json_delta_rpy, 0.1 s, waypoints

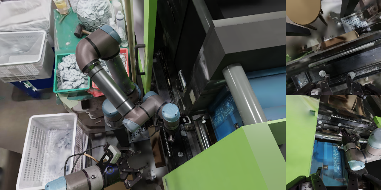R 116 -73 558, 84 22 -50, -26 97 0, 52. L 325 77 201, 15 -11 -98, 38 92 -5, 42. Camera 103 -173 1318, 8 43 -90, 98 -18 0

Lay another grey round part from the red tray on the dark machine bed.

{"right": {"rotation": {"roll": 0.1, "pitch": 0.1, "yaw": 0.3}}, "left": {"position": {"x": -68.7, "y": 89.7, "z": 30.8}, "rotation": {"roll": -6.6, "pitch": -5.8, "yaw": -17.6}}}
